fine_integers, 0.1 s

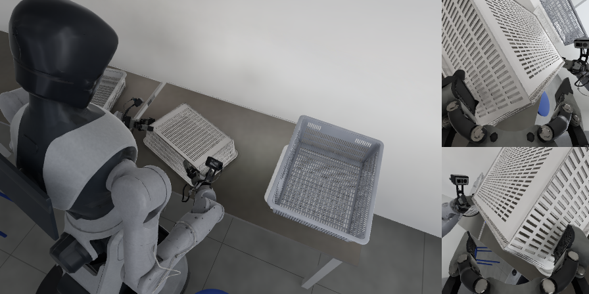R 315 -136 115, 61 75 -24, 42 -57 -70, 121. L 364 145 120, 53 -81 -24, -49 -53 70, 121. Camera -165 -615 1215, 46 34 -82, 59 -81 0
31455,-13590,11457,-19365,-755,-9989,12060,36394,14489,11955,19107,-1801,9394,12060

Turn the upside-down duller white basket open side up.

31863,-12398,16002,-19545,-321,-8472,12060,35785,14303,16167,19423,-1210,7954,12060
